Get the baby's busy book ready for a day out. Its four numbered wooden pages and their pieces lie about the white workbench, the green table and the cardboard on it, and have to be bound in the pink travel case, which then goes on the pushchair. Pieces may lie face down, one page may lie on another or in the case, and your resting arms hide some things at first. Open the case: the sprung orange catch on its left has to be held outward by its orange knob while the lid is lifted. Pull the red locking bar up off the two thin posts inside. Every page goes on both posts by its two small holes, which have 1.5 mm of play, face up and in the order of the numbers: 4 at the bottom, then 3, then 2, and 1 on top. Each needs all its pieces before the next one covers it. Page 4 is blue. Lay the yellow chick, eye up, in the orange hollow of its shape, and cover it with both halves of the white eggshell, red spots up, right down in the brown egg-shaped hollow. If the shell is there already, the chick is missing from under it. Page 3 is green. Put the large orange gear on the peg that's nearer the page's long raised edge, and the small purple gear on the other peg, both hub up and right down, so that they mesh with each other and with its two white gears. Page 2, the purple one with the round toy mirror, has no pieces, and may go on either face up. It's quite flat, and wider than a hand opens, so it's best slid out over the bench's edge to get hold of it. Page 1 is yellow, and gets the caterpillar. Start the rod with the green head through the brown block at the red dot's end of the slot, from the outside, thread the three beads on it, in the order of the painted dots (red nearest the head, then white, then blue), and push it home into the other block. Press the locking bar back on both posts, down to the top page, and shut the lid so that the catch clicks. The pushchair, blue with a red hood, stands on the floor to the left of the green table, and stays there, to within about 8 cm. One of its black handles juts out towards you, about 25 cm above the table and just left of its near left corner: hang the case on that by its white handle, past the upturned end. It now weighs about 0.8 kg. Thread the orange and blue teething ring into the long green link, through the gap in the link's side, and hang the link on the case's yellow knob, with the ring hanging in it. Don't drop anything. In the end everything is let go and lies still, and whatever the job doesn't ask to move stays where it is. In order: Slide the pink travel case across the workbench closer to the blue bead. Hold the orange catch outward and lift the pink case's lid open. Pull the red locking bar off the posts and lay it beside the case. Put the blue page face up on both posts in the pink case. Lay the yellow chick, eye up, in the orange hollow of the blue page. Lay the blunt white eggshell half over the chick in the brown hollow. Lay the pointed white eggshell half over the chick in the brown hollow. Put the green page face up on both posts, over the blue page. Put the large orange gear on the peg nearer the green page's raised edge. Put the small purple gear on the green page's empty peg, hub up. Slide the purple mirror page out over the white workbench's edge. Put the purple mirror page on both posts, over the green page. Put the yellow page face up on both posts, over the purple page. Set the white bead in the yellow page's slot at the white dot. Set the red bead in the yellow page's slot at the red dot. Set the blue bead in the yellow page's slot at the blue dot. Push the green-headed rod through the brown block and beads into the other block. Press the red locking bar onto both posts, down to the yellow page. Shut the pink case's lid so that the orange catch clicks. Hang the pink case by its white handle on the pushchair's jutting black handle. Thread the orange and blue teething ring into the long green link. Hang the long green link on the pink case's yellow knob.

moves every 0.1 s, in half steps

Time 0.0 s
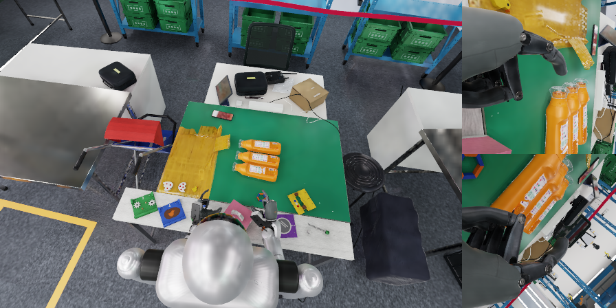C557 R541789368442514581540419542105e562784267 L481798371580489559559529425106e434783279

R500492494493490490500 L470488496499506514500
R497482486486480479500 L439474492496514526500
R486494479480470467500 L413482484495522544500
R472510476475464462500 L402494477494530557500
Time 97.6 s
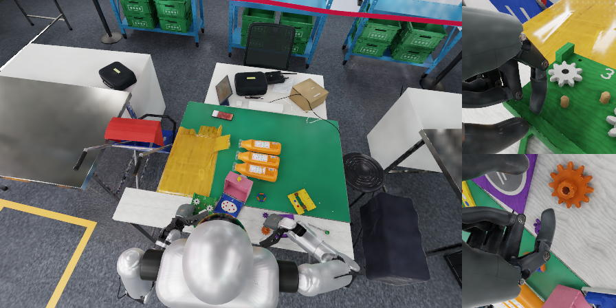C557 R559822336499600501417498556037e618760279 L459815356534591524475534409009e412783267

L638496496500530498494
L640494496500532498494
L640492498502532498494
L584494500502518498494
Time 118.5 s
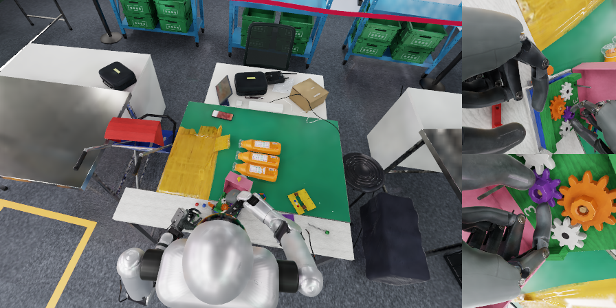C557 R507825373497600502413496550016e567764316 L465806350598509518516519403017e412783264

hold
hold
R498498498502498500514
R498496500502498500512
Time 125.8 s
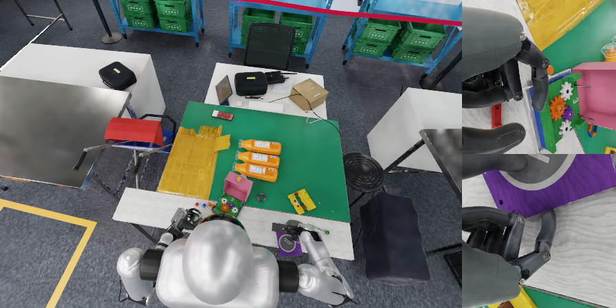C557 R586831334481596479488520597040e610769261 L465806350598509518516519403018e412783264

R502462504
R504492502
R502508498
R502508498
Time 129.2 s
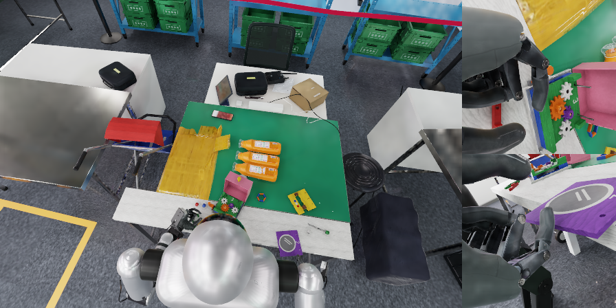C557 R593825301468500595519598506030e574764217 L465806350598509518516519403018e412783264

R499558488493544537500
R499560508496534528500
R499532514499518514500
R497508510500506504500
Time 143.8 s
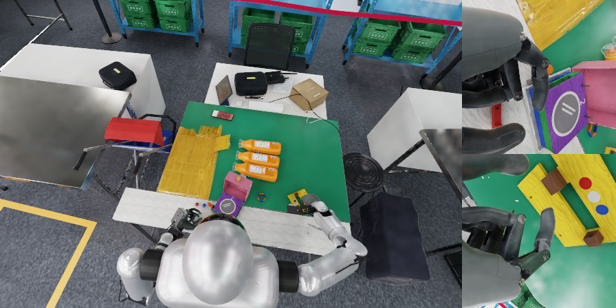C557 R613821370506599510472492596036e623747291 L465806350598509518516519403018e412783264

R546510495514478477500
R514506493502496494500
hold
hold
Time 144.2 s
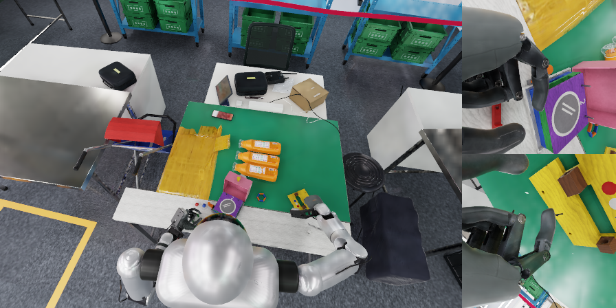C557 R619822369515597518462489592038e623748290 L465806350598509518516519403018e412783264

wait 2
R496510506
R495520512
R487526515
R489518511
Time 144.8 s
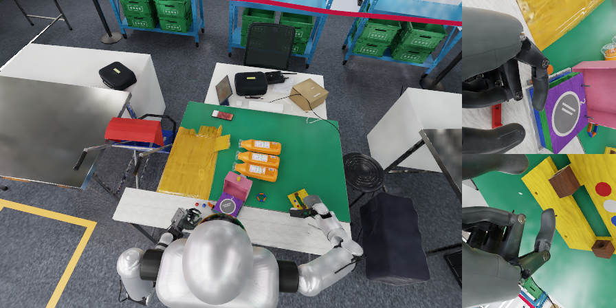C557 R618825371516597517462490592038e621751292 L465806350598509518516519403018e412783264

R491516509500498502496
R493518509e480524507
R491520509e478524508
R490524501
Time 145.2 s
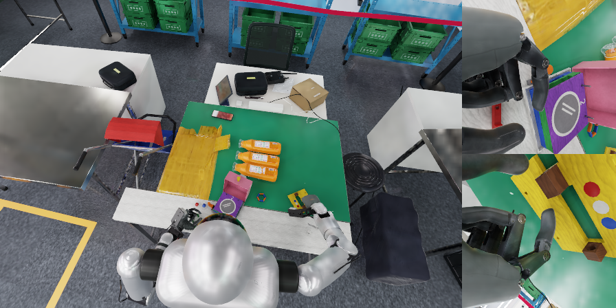C557 R617828372516597518462489592037e617754294 L465806350598509518516519403018e412783264

R494520500
R496514500
R494510498498500500490
R496510498498500500490
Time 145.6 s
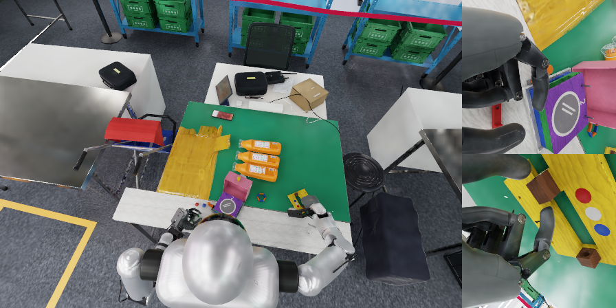C557 R617831372515597517462490592031e616755295 L465806350598509518516519403018e412783264

R498508500500500500489
R496506500500500502493
R496506498500498502481
R496506498500498500482
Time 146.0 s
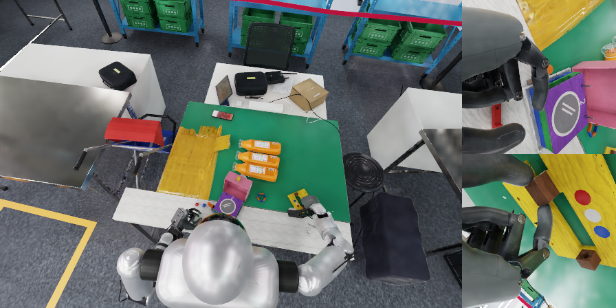C557 R617831373515597518462489592021e615756295 L465806350598509518516519403018e412783264

R496506498498500500482
R496506496498500500482
R496506496
R496506496
R496498496
R496490496
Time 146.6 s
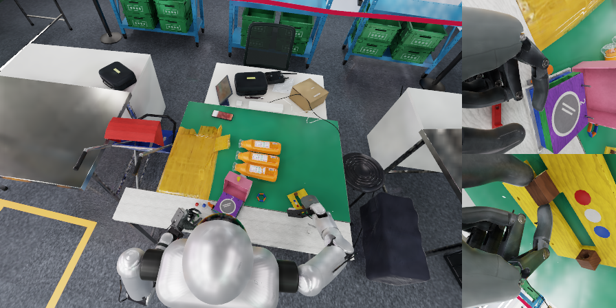C557 R617831373515597517462490592021e615755295 L465806350598509518516519403018e412783264

R500474496
R504462500
R506472502
R504488504
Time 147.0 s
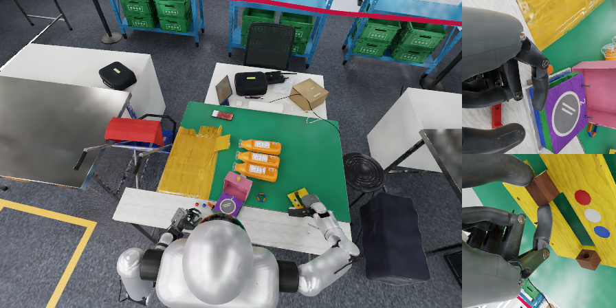C557 R617826372515597517461490592021e619752293 L465806350598509518516519403018e412783264

R502496502
R500498502
R500498504
R500498502
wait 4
R480456499500496500490
R460412497500492500490
R458390499502490500490
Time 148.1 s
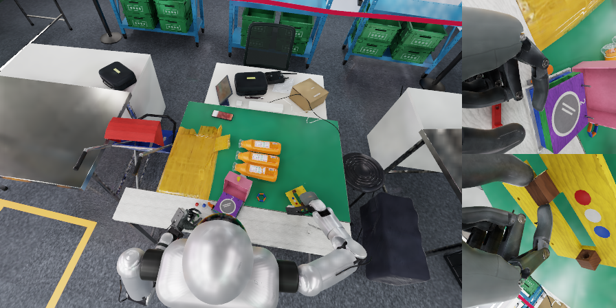C557 R610815372514598517458490590021e623747290 L465806350598509518516519403018e412783264

R462392497502492498490
R456392497502492500490
R452394498502490500490
R440402498502488498490
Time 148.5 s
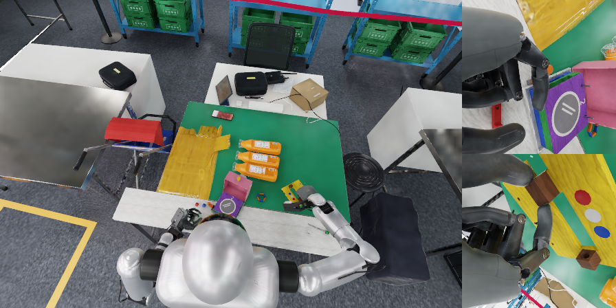C557 R600794371513598518453490588021e629739288 L465806350598509518516519403018e412783264

R428410497502486500490
R414426496502482500490
R405438495502482500490
R391454496502480502490e477522538
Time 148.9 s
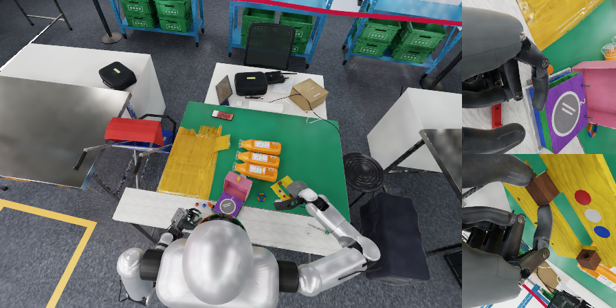C557 R582780369511597520443490581021e628737292 L465806350598509518516519403018e412783264

R385466496502478502490e467530545
R379480491500476502490
R377480491500476502490
R377482493502478500490
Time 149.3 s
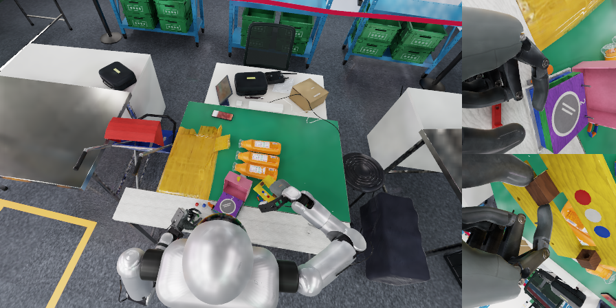C557 R559775368509597521431490572021e620742302 L465806350598509518516519403018e412783264

R377484493502476500490
R377500491500476502490
R379514491500478502490e423542548
R389540490500480502490e424548534
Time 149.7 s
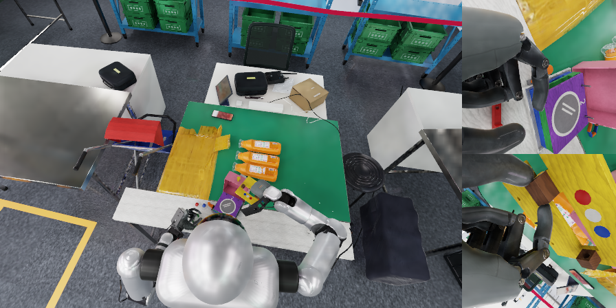C557 R536777367505597523421490561021e607749312 L465806350598509518516519403018e412783264

R393560488500480502490
R413580488498482500490
R423590492498486502490
R435600491498488500490e441548492
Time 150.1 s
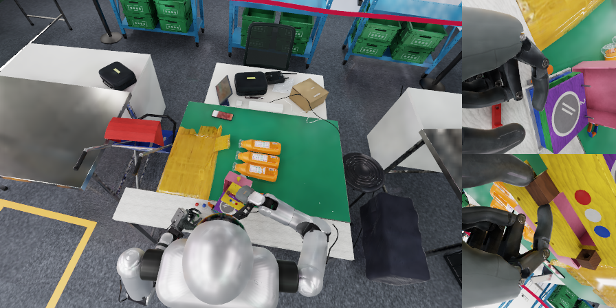C557 R519793366502597524415489552021e595756315 L465806350598509518516519403018e412783264

R437602489498488500490e437552487
R449596494498490500490
R462588503498492500490
R480550505
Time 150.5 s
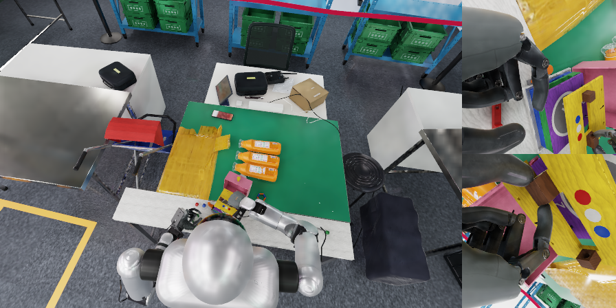C557 R511811366500597524412489547021e585763314 L465806350598509518516519403018e412783264

R492516499e483514491
Re493510490
R498502494
R498500496
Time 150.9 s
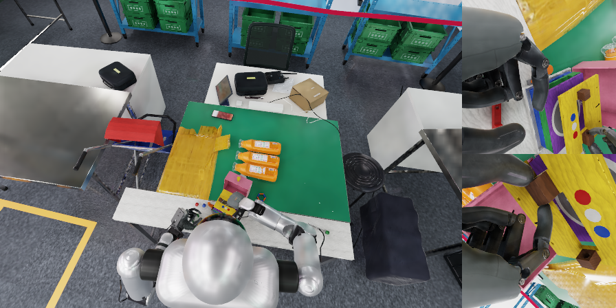C557 R510812366500597523412489547021e584765313 L465806350598509518516519403018e412783264

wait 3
R498502500
R498504500500496500490
hold
Re497508492
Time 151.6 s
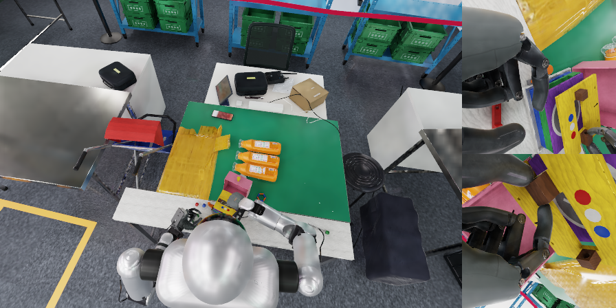C557 R510812366500597524411489545021e583765313 L465806350598509518516519403018e412783264

Re497508492
hold
hold
R502498504
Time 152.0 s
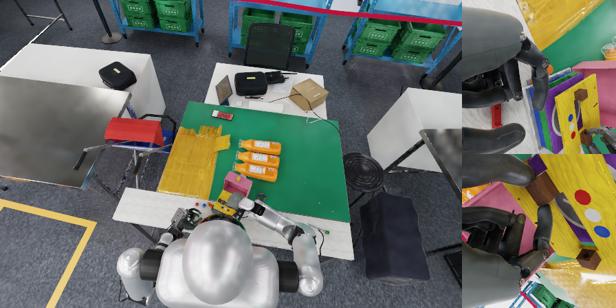C557 R510813366500597523411489545021e583765312 L465806350598509518516519403019e412783264

hold
hold
hold
hold
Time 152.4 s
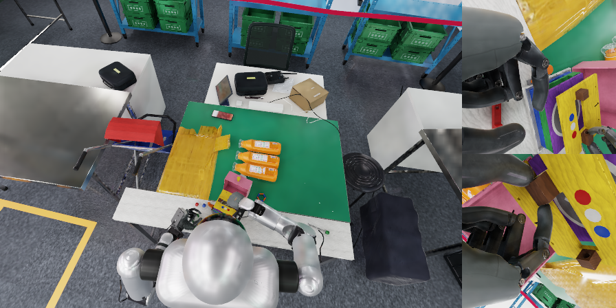C557 R510813366500597524411489545021e583765312 L465806350598509518516519403019e412783264

R500504500
R500508500
R498510500
R498508498e491514487
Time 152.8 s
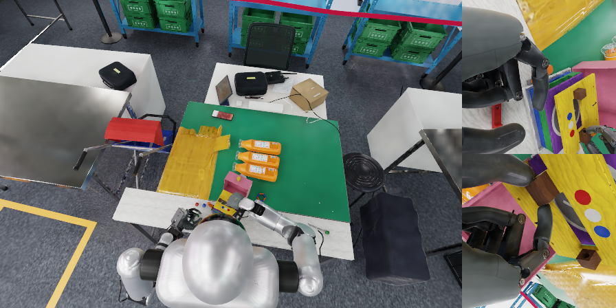C557 R510814366500597524411489545021e582766312 L465806350598509518516519403019e412783264

R498508498e491516485
R498512496
R500514496
R500512496
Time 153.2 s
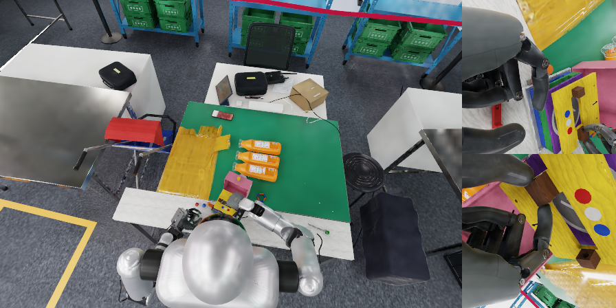C557 R510815367499597524411488545021e581768310 L465806350598509518516519403019e412783264

R502508496
R502506496
R502506496
R502506496
R502506496
R502504498
